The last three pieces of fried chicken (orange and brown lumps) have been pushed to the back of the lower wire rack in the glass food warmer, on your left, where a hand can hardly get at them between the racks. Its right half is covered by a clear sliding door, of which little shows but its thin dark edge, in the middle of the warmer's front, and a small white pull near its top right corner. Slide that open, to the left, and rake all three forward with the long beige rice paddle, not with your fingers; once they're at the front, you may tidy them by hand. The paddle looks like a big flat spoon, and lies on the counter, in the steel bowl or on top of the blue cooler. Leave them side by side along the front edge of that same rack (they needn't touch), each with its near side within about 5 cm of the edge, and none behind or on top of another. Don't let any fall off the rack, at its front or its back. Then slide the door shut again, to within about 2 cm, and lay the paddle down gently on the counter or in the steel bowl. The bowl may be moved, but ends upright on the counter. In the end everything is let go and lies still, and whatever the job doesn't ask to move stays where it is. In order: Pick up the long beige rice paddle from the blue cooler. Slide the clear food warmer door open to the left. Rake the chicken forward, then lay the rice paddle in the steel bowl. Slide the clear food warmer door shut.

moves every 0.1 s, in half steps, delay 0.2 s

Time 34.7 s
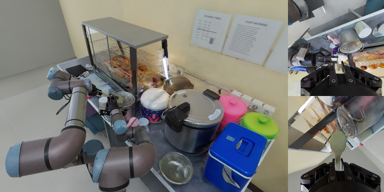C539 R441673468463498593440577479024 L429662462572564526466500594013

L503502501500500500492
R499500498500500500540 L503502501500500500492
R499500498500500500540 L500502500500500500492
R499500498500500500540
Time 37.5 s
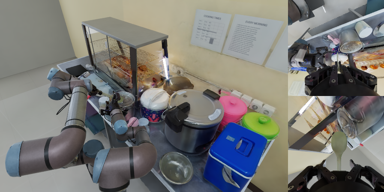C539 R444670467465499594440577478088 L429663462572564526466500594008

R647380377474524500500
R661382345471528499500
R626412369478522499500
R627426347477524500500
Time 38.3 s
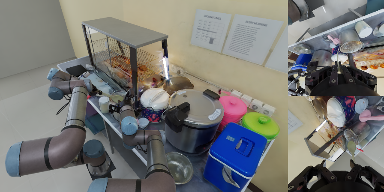C539 R473649439481517597436573475088 L429663462572564526466500594007

R593516300475524501500
R589536286473526502500
R583554280472526503500
R570568290474524504500
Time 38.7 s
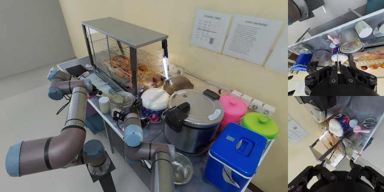C539 R486647416491527596433570474088 L429663462572564526466500594007

R557574314476522503500
R542570347480518503500
R530556388487514501500
R519538427491508501500
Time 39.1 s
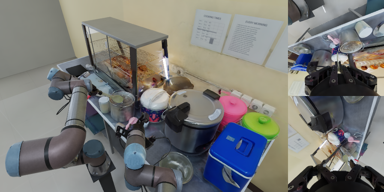C539 R495655389501539592429565473088 L429663462572564526466500594007

R510522459496506500500
R505512478
R503506489
R501502494
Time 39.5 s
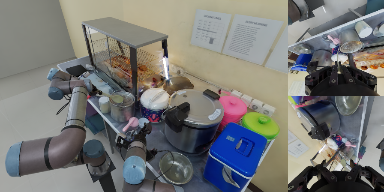C539 R497659381504542591428564474088 L429663462572564526466500594007

hold
hold
hold
hold
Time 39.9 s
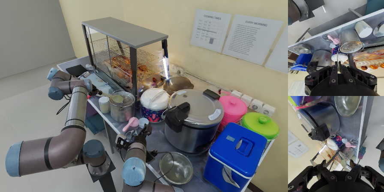C539 R497660380505542591428564474088 L429663462572564526466500594007

hold
L500500504
L499500514504502502492
L500500531510504505492
L499498552519508507492
L498498574527510509492
L499496597535514511492
L500496615542516514492
L503496632547518516492
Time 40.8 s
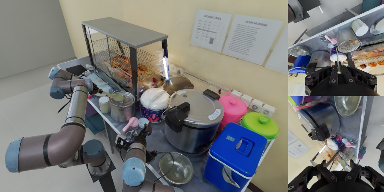C539 R497660380505542591428564474088 L429663468571564528469493595007

L507496646554520519492
L512496657559522520492
L519496664565524521492
L524498669567524522492
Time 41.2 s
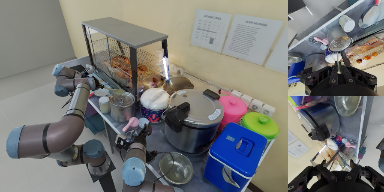C539 R497660380505542591428564474088 L429662485569562536478470593007

L531498669570524523492
L537498667572524522492
L543500661572524522492
L549500656574524520492
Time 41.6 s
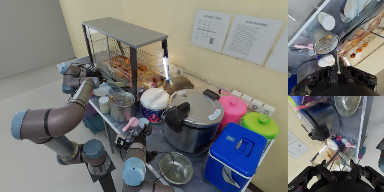C539 R497660380505542591428564474088 L432662505568557546491444582007

L554502645574522520492
L558504633573520519492
L559506619570518518492
L559506604567516517492
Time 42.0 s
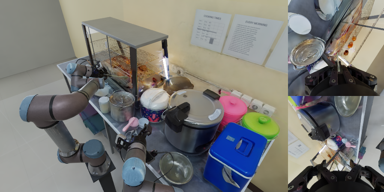C539 R497660380505542591428564474088 L437662522568549554503424565007

L558508591563514515492
L555508579558514514492
L553508566552512512492
L547508553547510511492
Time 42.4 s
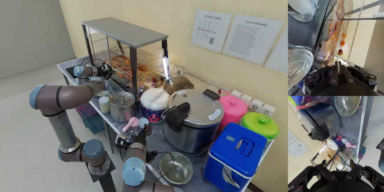C539 R497660380505542591428564474088 L445663536569536562513408538007

L540508541540508508493
L533508531532506506493
L524506520524504504493
L515504512515502502493
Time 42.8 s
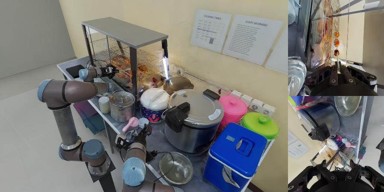C539 R497660380505542591428564474088 L450664542571528565518404521007

L509502506508502502493
L505502504
hold
hold
